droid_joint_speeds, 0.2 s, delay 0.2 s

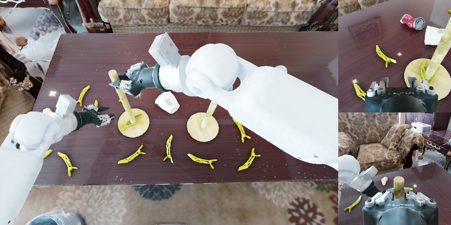R joints 15 63 -49 80 65 -28 -21, 610 152 297, 31 81 -50, 93 -36 0, 22. L joints 31 -53 -3 -75 -18 40 33, 638 231 54, 55 -40 -73, -60 -80 -1, 49. Camera 302 0 707, 45 -1 -89, -1 -100 1

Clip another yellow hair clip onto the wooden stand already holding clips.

[0.00, 0.00, 0.00, 0.00, 0.00, 0.00, 0.00, 0.92, -0.46, -0.21, 0.72, 0.09, -1.54, -0.01, -1.85, 0.51]
